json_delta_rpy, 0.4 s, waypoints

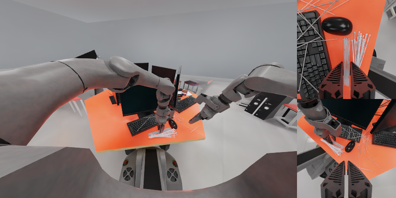R 188 -275 159, 27 30 -91, 74 -67 0, 10. L 223 -71 18, 0 0 -100, -95 -32 0, 28. Base. Camera -241 25 587, 86 0 -50, 1 -100 1

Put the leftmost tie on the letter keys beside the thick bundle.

{"right": {"position": {"x": 0.1, "y": 0.1, "z": 0.0}, "rotation": {"roll": 0.3, "pitch": 0.2, "yaw": -0.2}}, "left": {"position": {"x": 0.3, "y": 1.2, "z": 30.6}, "rotation": {"roll": 0.0, "pitch": -0.2, "yaw": -0.4}, "grip": 0.19}, "base": {"forward": -0.4, "left": 0.2, "turn_left": 0.0}}
